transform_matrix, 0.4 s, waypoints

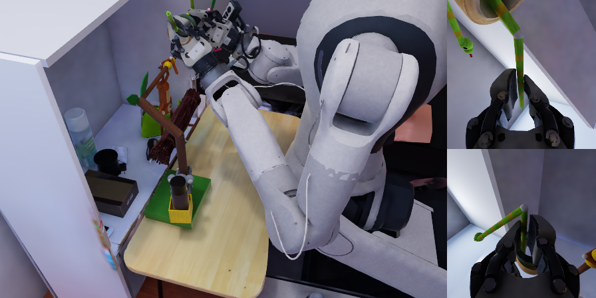R 443 -136 487, 89 2 46, 46 4 -89, 9. L 428 10 536, 74 -32 58, 63 63 -46, 8. Camera 53 802 957, 22 -69 -69, -95 -30 0
right matrix: 0.037 0.458 0.888 0.443 -0.999 0.045 0.019 -0.136 -0.031 -0.888 0.459 0.487; gripper: 0.009
left matrix: 0.219 0.630 0.745 0.428 -0.710 0.626 -0.321 0.010 -0.669 -0.459 0.585 0.536; gripper: 0.008

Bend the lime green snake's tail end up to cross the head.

right matrix: 0.050 0.459 0.887 0.443 -0.998 0.046 0.033 -0.136 -0.026 -0.887 0.461 0.488; gripper: 0.000
left matrix: 0.304 0.554 0.775 0.421 -0.460 0.798 -0.390 -0.007 -0.834 -0.238 0.498 0.549; gripper: 0.000
